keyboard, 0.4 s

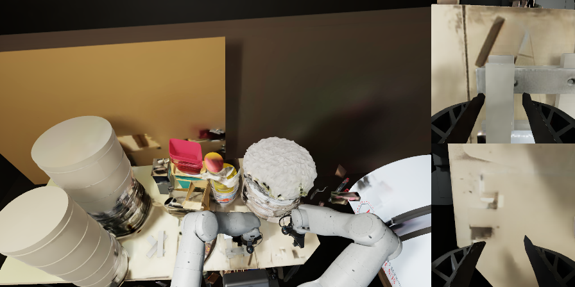R 361 1175 436, 0 100 0, -8 0 100, 50. L 123 1229 427, 0 100 1, -100 0 -9, 47. Camera 1275, -2 71 70, 100 3 0

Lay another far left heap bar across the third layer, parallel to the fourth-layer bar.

L> a46 r46 w2
